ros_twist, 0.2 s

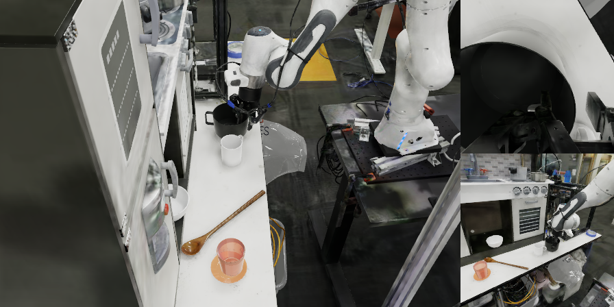R 541 -53 71, 12 5 -99, -71 70 -5, 40. Camera 741 1086 1069, -9 -71 -70, -99 13 0

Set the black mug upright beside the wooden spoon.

twist: {linear: {x: -0.002, y: -0.002, z: -0.001}, angular: {x: 0.00, y: 0.00, z: 0.00}}
gripper: {position: 0.040}
